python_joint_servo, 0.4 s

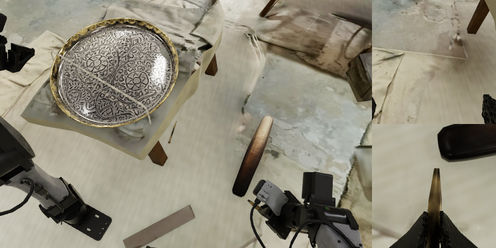R joints 17 79 43 -39 -26 -59, 230 -163 56, 9 49 -87, 98 -21 -1, 13. L joints 65 91 95 -59 47 48, 271 593 295, 82 2 -57, 2 -100 -2, 94. Camera -21 -51 846, 44 22 -87, 44 -90 0
right.servo_j([0.290, 1.386, 0.759, -0.684, -0.462, -1.021])
right.gripper.move(0.013)
left.servo_j([1.132, 1.592, 1.658, -1.037, 0.824, 0.845])
left.gripper.move(0.094)

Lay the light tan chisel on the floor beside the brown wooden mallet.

right.servo_j([0.237, 1.385, 0.944, -0.909, -0.464, -1.068])
right.gripper.move(0.000)
